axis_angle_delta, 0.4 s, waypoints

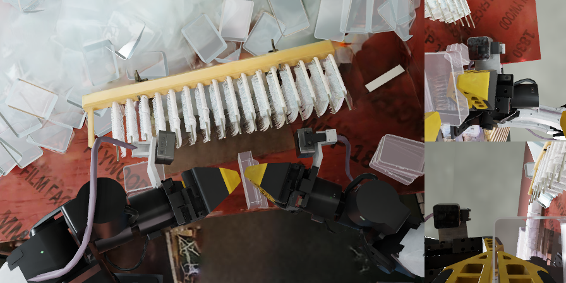R 184 20 236, 31 94 11, 10 9 -99, 2. L 153 62 293, 43 -87 -26, -9 -33 94, 93. Camera -4 -4 933, 32 12 -94, 4 -99 -12

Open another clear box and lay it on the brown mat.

right position: -3.4 0.8 -4.9; rotation: -0.62 -0.74 0.25 37.0; gripper: 0.0
left position: 0.7 0.5 -0.5; rotation: 0.41 0.20 0.89 2.6; gripper: 9.4
